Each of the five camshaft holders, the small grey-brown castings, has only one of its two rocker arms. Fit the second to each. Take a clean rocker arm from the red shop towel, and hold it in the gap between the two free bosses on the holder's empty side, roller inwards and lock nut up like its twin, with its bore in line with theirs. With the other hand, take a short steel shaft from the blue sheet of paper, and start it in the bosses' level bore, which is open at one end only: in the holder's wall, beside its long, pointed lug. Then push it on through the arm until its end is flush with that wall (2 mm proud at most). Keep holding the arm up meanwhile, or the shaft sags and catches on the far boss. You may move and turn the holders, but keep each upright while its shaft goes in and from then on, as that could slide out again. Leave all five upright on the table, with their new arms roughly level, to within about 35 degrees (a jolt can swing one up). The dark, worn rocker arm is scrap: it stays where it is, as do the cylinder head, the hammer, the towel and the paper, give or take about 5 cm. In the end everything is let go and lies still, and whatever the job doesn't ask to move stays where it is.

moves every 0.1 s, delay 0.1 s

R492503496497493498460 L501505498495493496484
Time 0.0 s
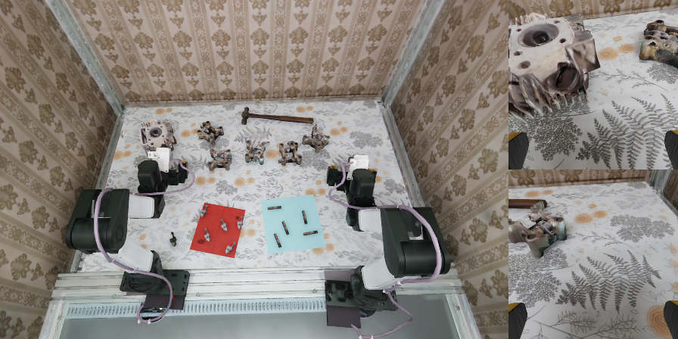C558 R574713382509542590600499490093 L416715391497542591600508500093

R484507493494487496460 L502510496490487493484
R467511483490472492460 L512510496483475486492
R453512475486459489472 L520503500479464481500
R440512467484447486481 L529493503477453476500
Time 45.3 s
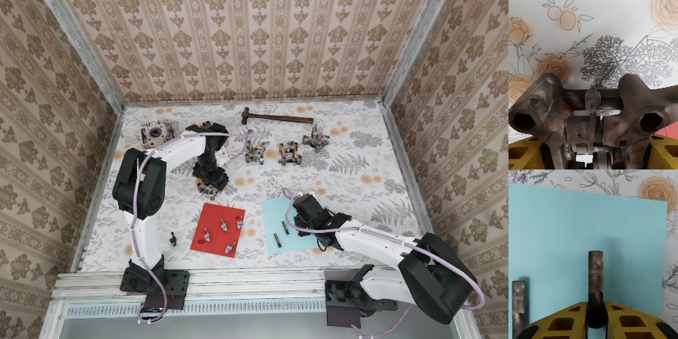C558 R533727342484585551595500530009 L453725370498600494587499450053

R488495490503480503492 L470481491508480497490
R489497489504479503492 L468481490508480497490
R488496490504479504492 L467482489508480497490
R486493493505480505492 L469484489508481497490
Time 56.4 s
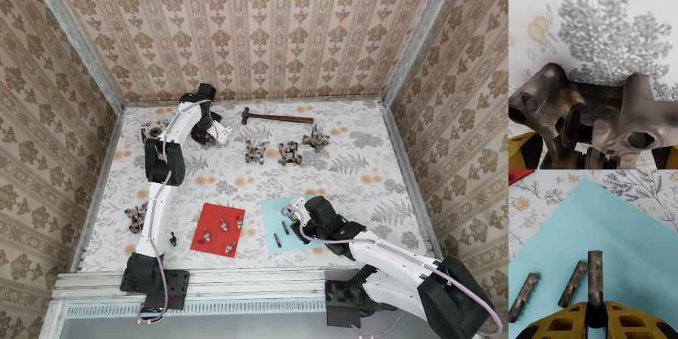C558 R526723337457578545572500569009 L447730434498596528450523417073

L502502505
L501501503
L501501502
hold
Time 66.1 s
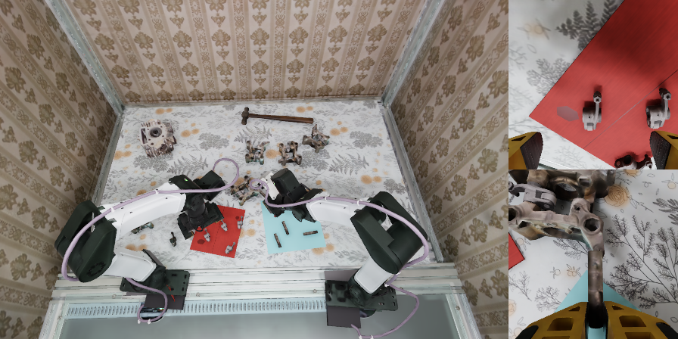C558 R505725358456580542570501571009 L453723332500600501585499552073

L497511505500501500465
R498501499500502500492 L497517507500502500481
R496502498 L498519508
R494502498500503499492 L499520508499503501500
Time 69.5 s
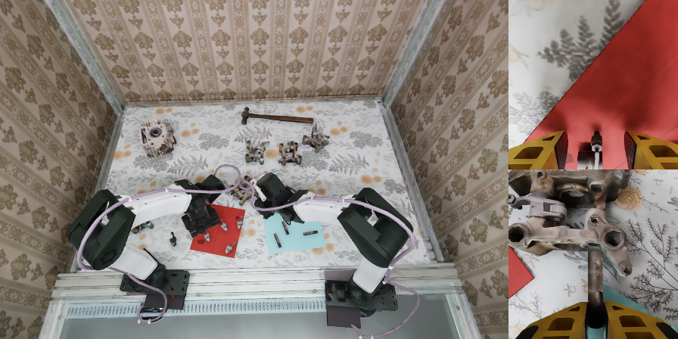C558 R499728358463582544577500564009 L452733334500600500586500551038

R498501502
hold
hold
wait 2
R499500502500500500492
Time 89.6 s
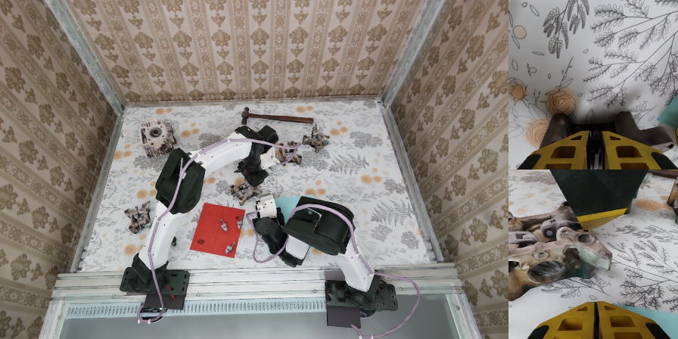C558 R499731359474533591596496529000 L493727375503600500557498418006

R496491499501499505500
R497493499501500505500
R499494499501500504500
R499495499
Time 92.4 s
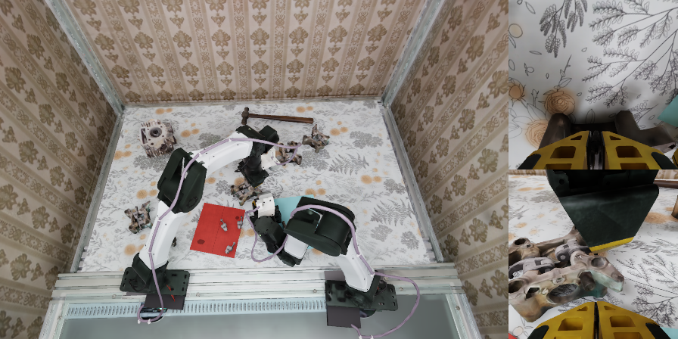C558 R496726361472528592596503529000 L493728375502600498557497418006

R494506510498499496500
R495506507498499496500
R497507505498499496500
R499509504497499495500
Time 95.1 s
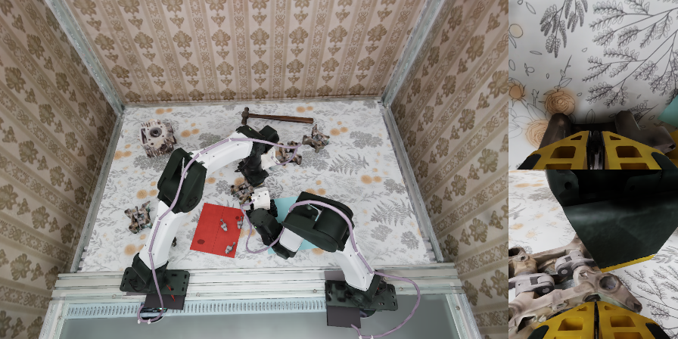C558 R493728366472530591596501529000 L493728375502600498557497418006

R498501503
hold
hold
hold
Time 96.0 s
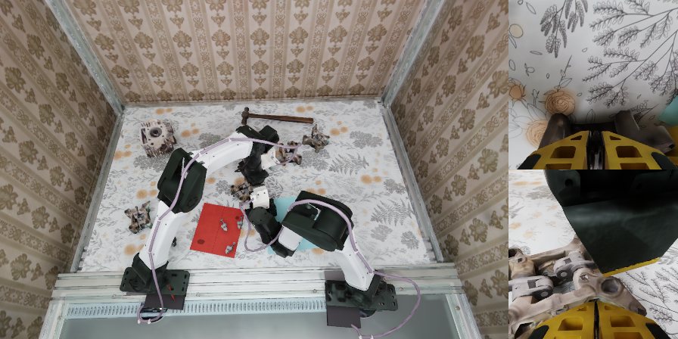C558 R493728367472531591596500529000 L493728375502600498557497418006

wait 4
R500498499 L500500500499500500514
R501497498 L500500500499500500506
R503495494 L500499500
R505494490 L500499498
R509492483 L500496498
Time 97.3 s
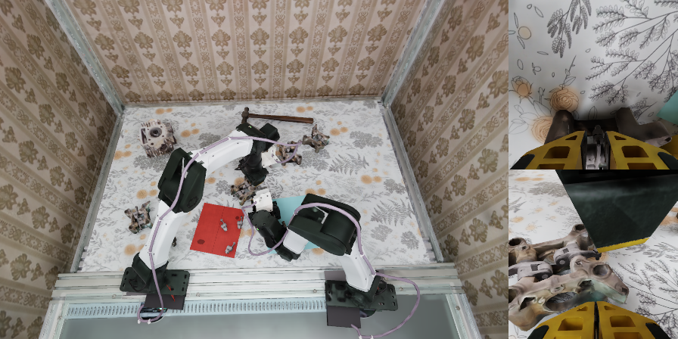C558 R496723360470533590595498532000 L493725376502600498557498418012

R559483489476503493500 L487484487500497501500
R576502506465505490500 L481487482500496501500
R583521511457505487500 L476487480502496501500
R571533516450504486500 L482484487504496499500
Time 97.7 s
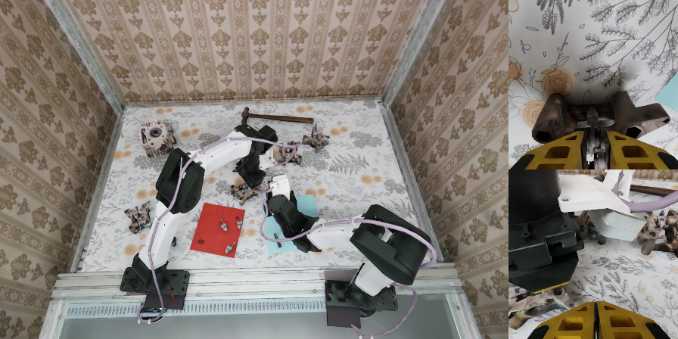C558 R515711366478549584597502524000 L488725370498600494559497419012

R556532519446502488500 L488486493505497498500
R536525529445502490500 L497487502506497496500
R523527532445501490500 L500488505506498496500
R507528528449500491500 L501487506506498496500
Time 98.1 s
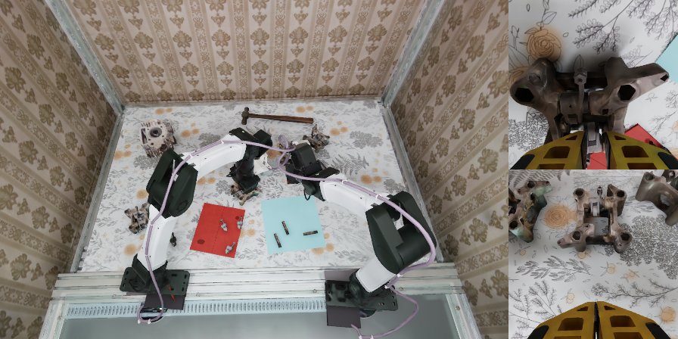C558 R530712389491581558599503512000 L485725367497600493560496420012

R499526520454500491500 L501487506506499496500
R495521508461500492500 L500487506506499497500
R495517503467500493500 L500487505506499497500
R500515493474500494500 L500487505505499497500
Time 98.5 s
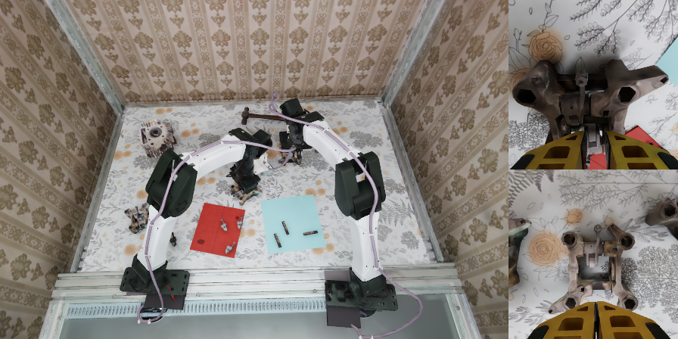C558 R525714407494594533599502511000 L485724367499600495560497420012

R502514490480501495500 L500491505504499498500
R506514480484501495500 L499497503
R506514477486500496500 L498502502
R505513477488500497500 L498503500
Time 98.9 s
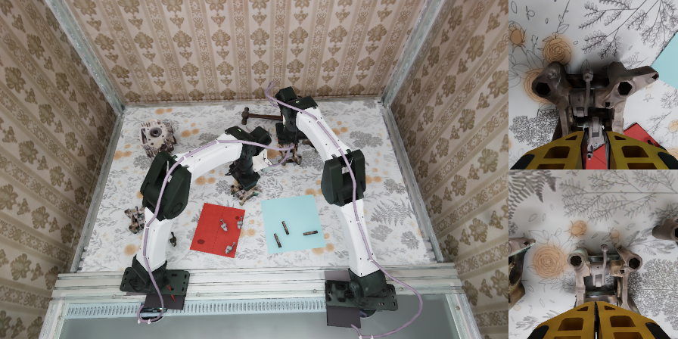C558 R525715409497597523599501510000 L486721368501600499561499421012

R504512482491500497500
R503511486492500498500
R503511487493500498500
R502510489494500498500
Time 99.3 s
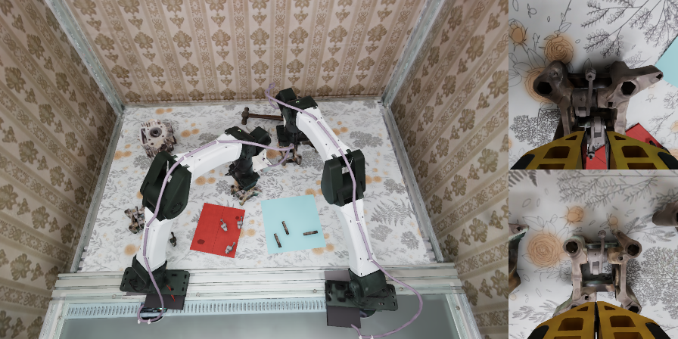C558 R525716407497598520599501510000 L485721369501600499561499421012

R501508492496500498500
R501506495497500499500
R500504496
R499503498
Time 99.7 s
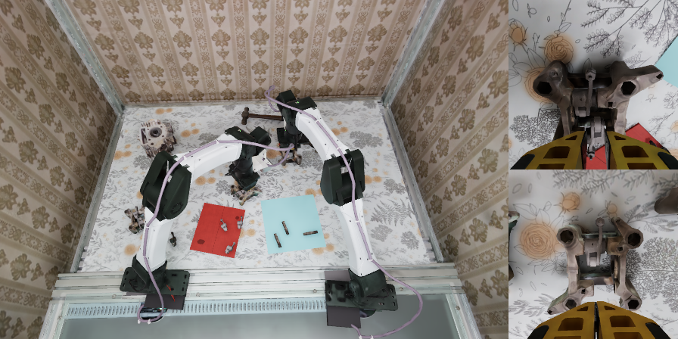C558 R526717405499599517599500510000 L485721368501600499561499421012

R499501499
hold
hold
hold
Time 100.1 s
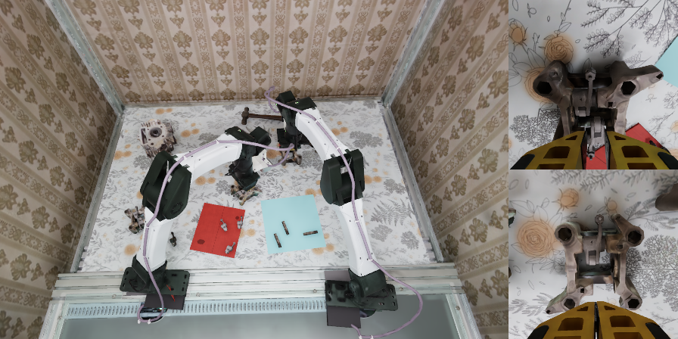C558 R526718405499599516599499510000 L485721368501600499561499421012

hold
R499502501500500500540 L500501500499500500540
R500503501500500500540 L500501500499500500540
R500506503500500500540 L500502500499500500540
R500507505501500500539 L500503500499500500527
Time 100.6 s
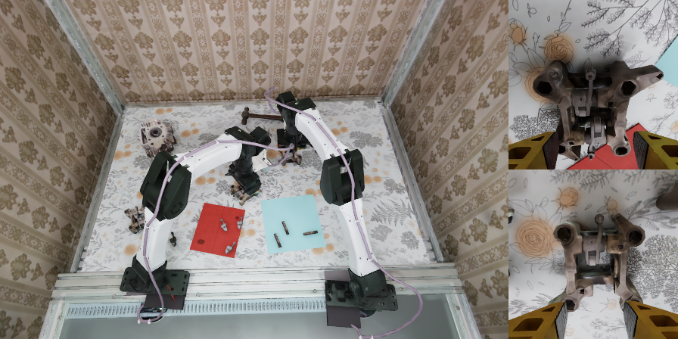C558 R526718405499599516599499510046 L485721369501600499561499421060

R499512508501500500532 L500506500499500500518
R499515511501500501514 L500509500499500500505
R499518514 L500516500
R499517517504500501500 L500521501
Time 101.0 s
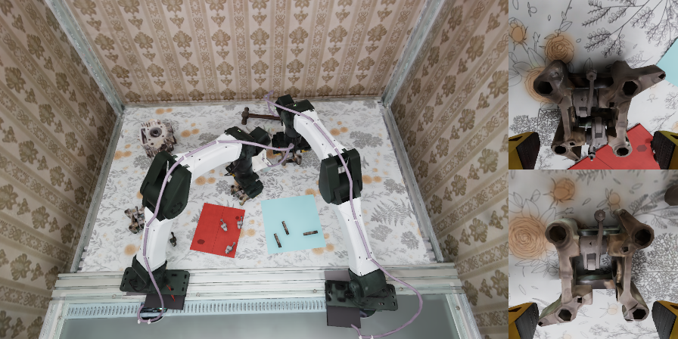C558 R526725404501599511599498510077 L485722368500600499561499421077

R499511518506500502500 L501524502
R499508517506500502500 L501524503
R499508515506500502500 L502522502
R500509513505500502500 L501519501
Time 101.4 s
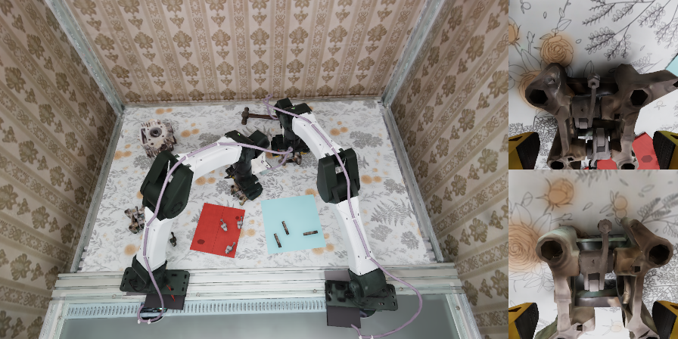C558 R526728406500599512599498510077 L485726369501600499562499421077

R501508512504500501500 L502515501
R501503512504500502500 L502512501
R501502511504500501500 L501511500
R501500510504500501500 L501511499
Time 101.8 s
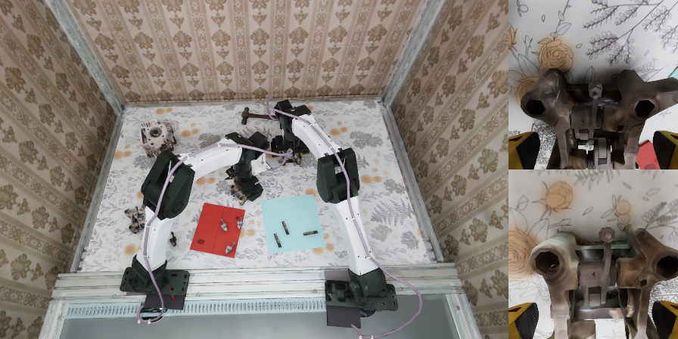C558 R526730406500599512599499510077 L485728369501600500562499421077

R500500510504500501500 L500511499
R500500510504500501500 L500509499
R501500509503500501500 L500506499
R501499507
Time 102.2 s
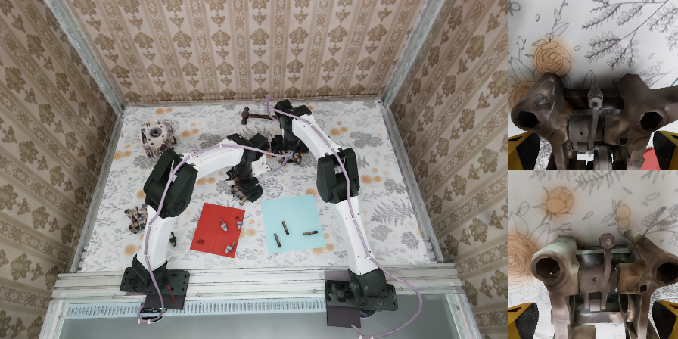C558 R526730407500599514599499510077 L485730369500600499562499421077

R501499505
R499497504
R498496503
R498496502
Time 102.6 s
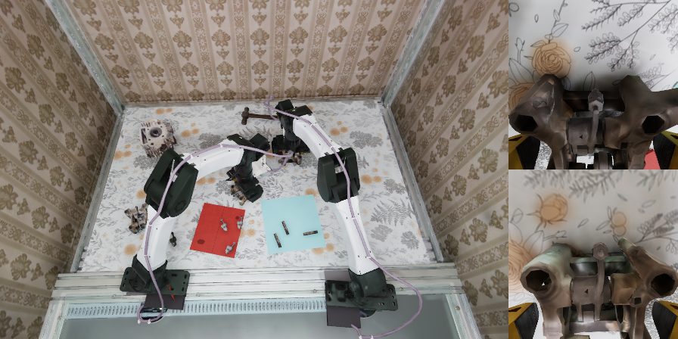C558 R526731409499599515599499510077 L485730369500600499562499421077

R499497501
R499498500
R499498500
hold
hold
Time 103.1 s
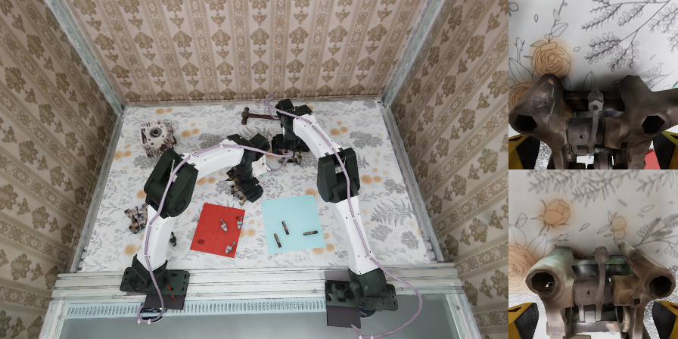C558 R526730409499599515599499510077 L485730369500600499562499421077

hold
hold
R500500499500500500460 L500499500500501500460
R500500499500500500460 L500499500500501500460
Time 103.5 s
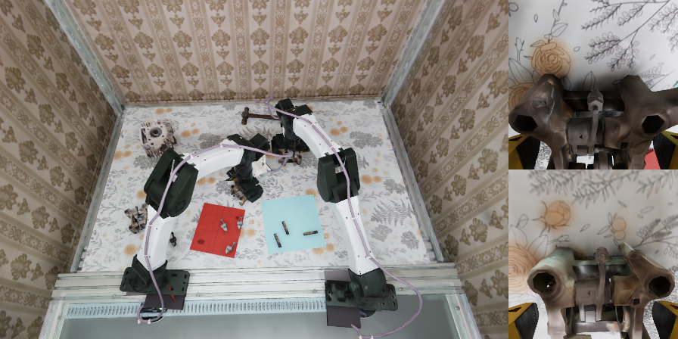C558 R526730409499599516599499510060 L485730369500600499561499421059

R500500499500500500460 L500499500500500500460
R499500499500500500460 L499499500500500500460
R499500499500499500460 L499500500501500501460
R499500499500500500460 L499500500501500501460
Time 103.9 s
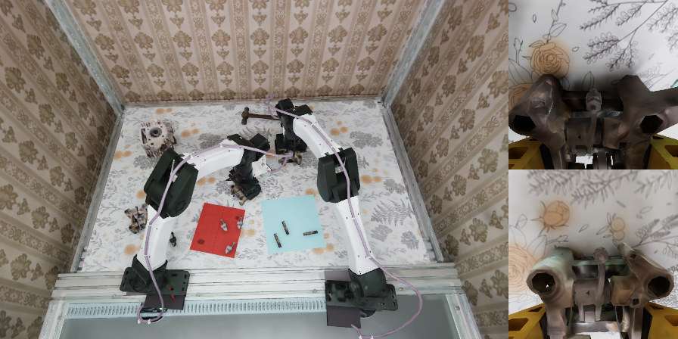C558 R526730409499599516599499510053 L485730369500600498561498421053

R500498499 L499498500
R500496499 L499497499
R498491498501499501490 L498493500
R495486498501499502490 L498489502
R492472499504496503490 L497480503500499500490
R490457501507494505490 L497472504501498499490
R492453491508487505490 L484466501502492499490
R494449482510482505490 L474461499503487498490
R495449484511483504490 L475461498504487497490
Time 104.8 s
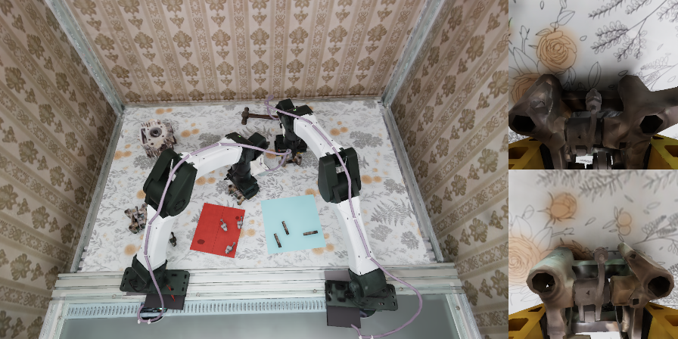C558 R527728402497599512598501520053 L479729368498600496565498424053

R493448491514482505490 L469463495505484496490
R491453496515481505490 L467468493505482496490
R493460490513480504490 L464475491505481496490
R494465485511479504490 L464478494506480496490
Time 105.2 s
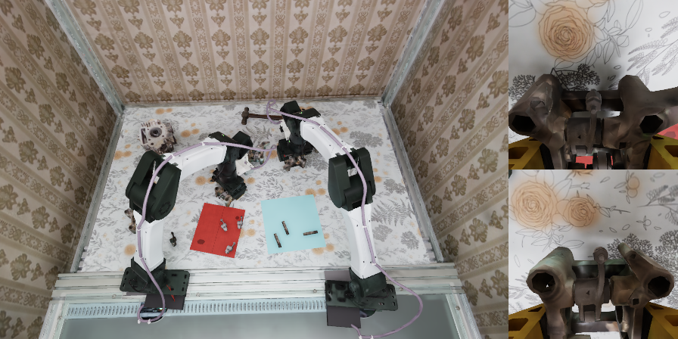C558 R528722398493599516594501534053 L468726364498600494575498434053

R493467483511479504490 L466479497507480496490
R493468483510479504490 L468479498508480495490
R494469481510478503490 L467479498508480496490
R493470479510476503490 L466481497508480496490
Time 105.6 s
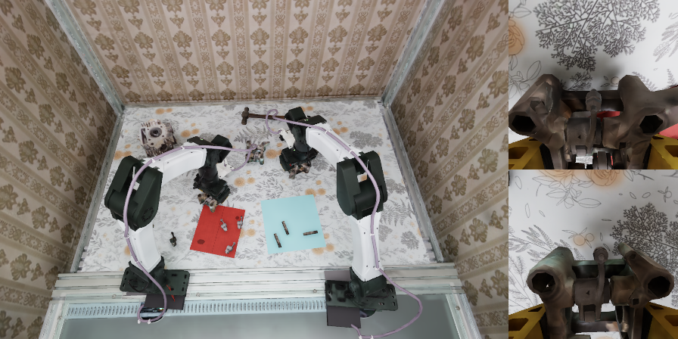C558 R529721388490599514585501553053 L453726360498600494587498450053

R493472481510478503490 L472481499508483496490
R490472481509476504490 L470483499508483497490
R487474482509474504490 L469484499508483497490
R487475488509480504490 L478484501507486497490
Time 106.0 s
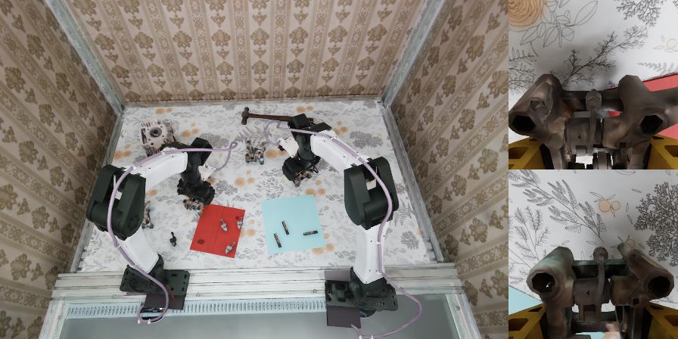C558 R530720381488598512574501567053 L442726357499600495593499463053

R486476485508478504490 L478485501507486497490
R485476482508476504490 L478487502507487498490
R484477479508472504490 L477493500507487498490
R481477477507470504490 L478498501507487498490
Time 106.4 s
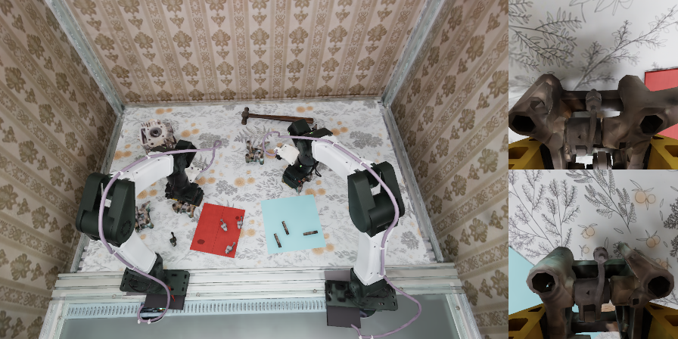C558 R528719374485598510558500581053 L433726354500600495597499475053

R479477479507469504490 L489498505508492498490
R479478479506469504490 L497497508508495498490
R477480480505469503490 L503494512509497498490
R475480481504469503490 L503494512508497498490
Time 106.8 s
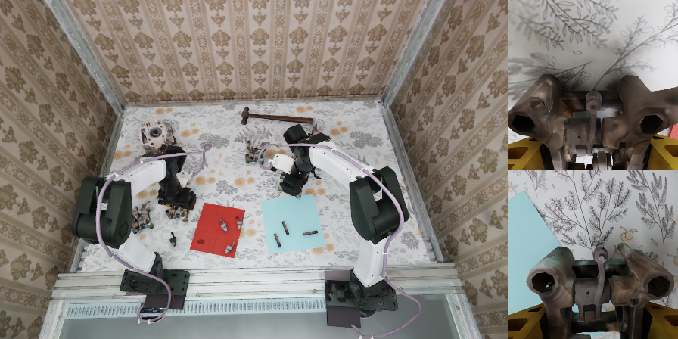C558 R522718368482598508529498596053 L430730353500600495598499480053

R473481482503469503490 L503494510507497499490
R472481483502469503490 L503495508506497499490
R470480486502470502490 L503496507506498499490
R468482489501470502490 L503497505505498499490
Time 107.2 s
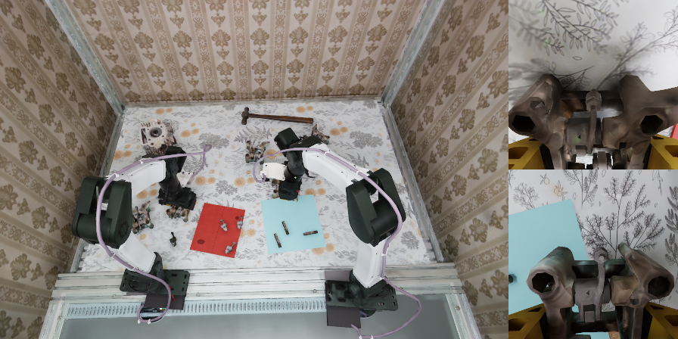C558 R516716364480598505503495600053 L430730353501600496598499480053

R466487490499470501490 L503498504504498499490
R467492489497470500490 L504499503504498499490
R465492491497470499490 L504500502503498499490
R463491493497470499490 L504502501503498499490
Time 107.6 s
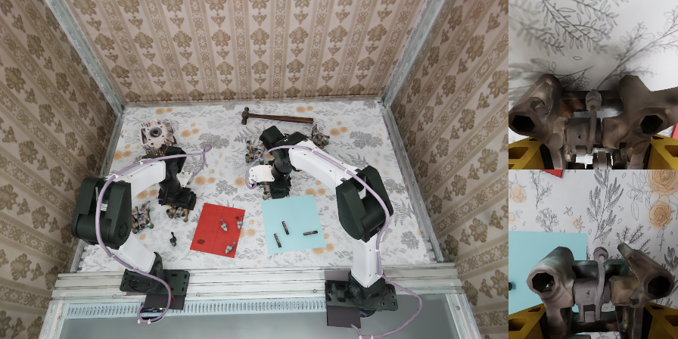C558 R505715364481598501475494597053 L430730353501600497598499480053

R460490495497470500490 L503501502502498499490
R460491496496470499490 L503501502502498499490
R460495496496471499490 L503501502
R461499496495471498490 L503501502
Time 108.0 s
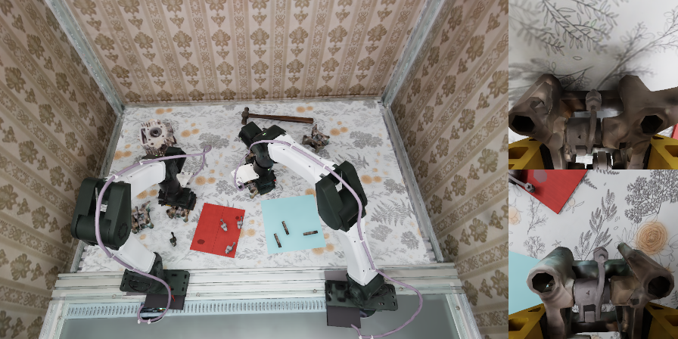C558 R490715368481598498449492585053 L430730353501600497598499480053

R475499490494479498490 L503501502
R485508487493484497490 L502501502
R494514485492489497490 L502501502
R495512488493493497490 L502501502
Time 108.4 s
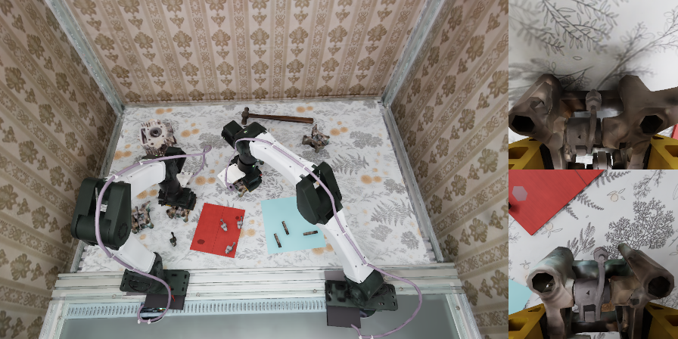C558 R482720370484599494434494575053 L430730353501600497598499480053

R496513488494495498490 L502501502
R497510487494497499490 L502501502
R498507487495498499490 L502501502
R498506488495498499490 L502501502
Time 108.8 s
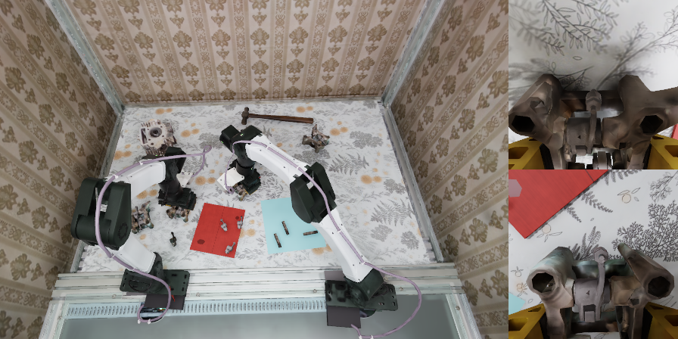C558 R482725370486599491432497573053 L430730353501600497598499480053

R499509489495499499490 L502501502
R499510490496499499490 L502501502
R499509491496499499490 L502501502
R498507493497499500490 L502501502
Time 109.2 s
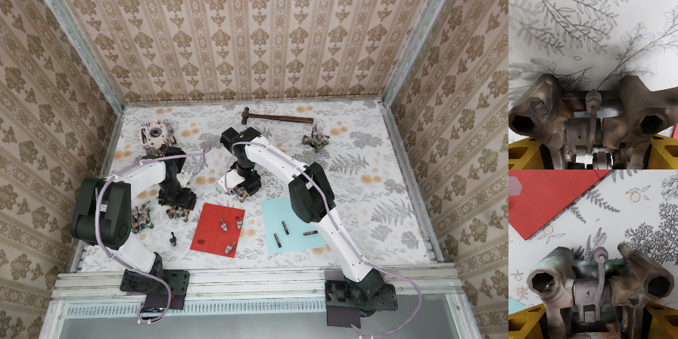C558 R483728369488599489432500573053 L430730353501600497598499480053

R499506495 L502501502
R500506497498500500490 L502501502
R501506497 L502501502
R501504497 L502501502
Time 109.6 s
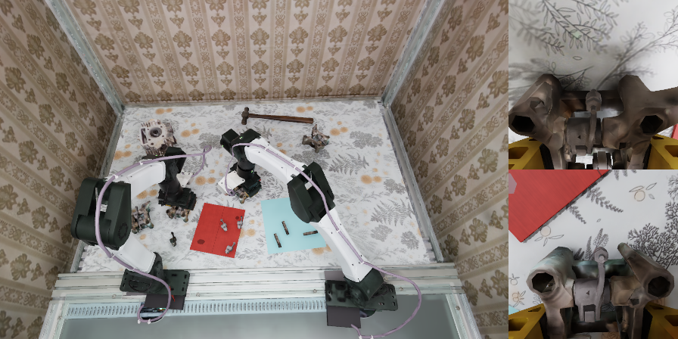C558 R482729369488599490432499573053 L430730353501600497598499480053

R501503497 L502501502
R501502496 L502501502
R501501495 L502501502
R501500495 L502501502
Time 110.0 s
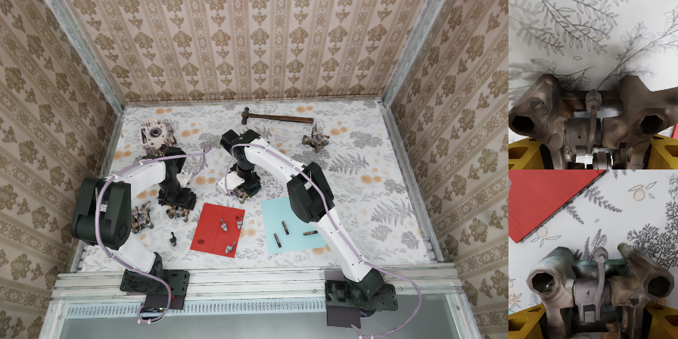C558 R482730370488599489432499573053 L430730353501600497598499480053

R501501496 L502501502
R502501496 L502501502
R501500496 L502501502
R501500496 L502501502
R501500496 L502501502
R501500496 L502501502
R501500496 L502501502
R501500496 L502501502
R501500496498500499522 L502501502502498500521
R501500496498500499522 L502501502502498500521
R501500496498500499519 L502501502502498500519
R502501500 L503498503
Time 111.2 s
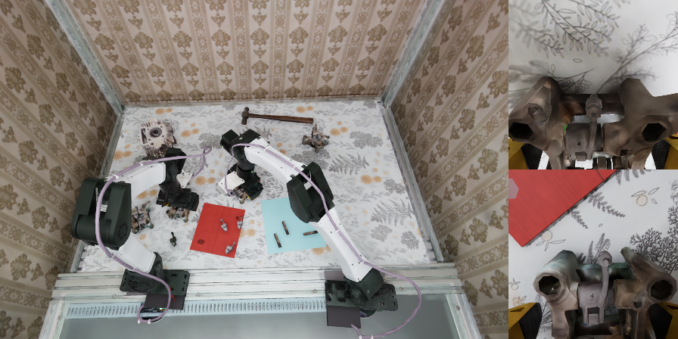C558 R482730368488598487432501573074 L430731353501600498598499481073

R502502502 L502497502
R502502503 L501497501
R501501503 L501497501
R502499503 L501497501
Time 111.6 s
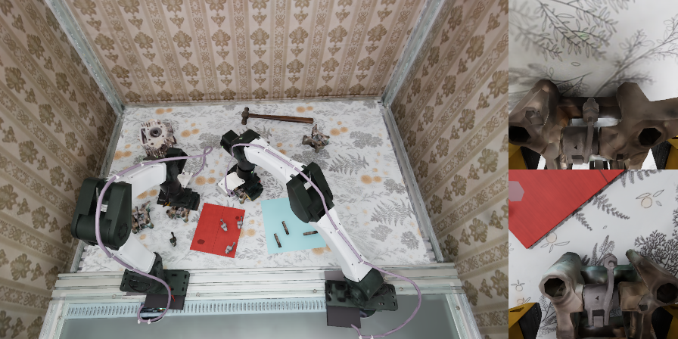C558 R482730368488598486432502573074 L431731354501600499598499482073

R502497502 L501497501
R504493502 L500497501
R504488502 L500497501
R503480505 L500496500
R501473508503501500500 L500494500
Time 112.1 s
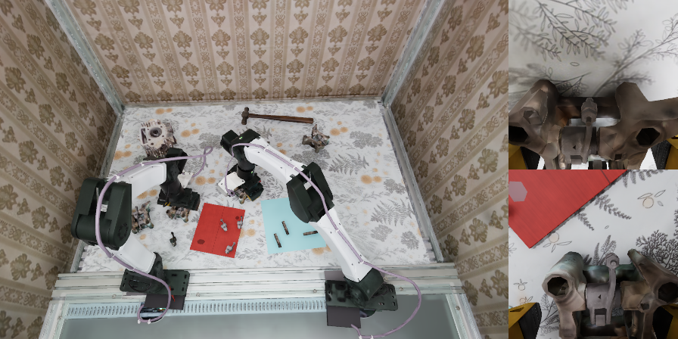C558 R482728368488598486432502573074 L431731354501600499598499482073

R502466505507509505500 L499489499499500500500
R507465499508518509500 L499484498
R518471480508538513500 L499476497
R516466475512557519500 L499471496499499500500
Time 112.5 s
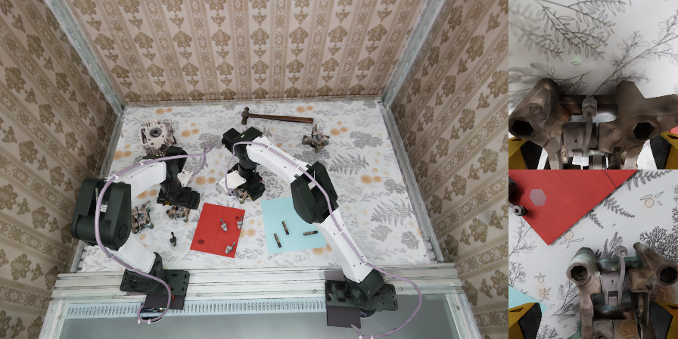C558 R490724360486598488446503584074 L431727354501600500598499482073

R517473469513568521500 L510466493499496500500
R511478473515574523500 L522463491499493500500
R509486472514576523500 L546477484498490500500
R512489470513577522500 L563492480498487500500
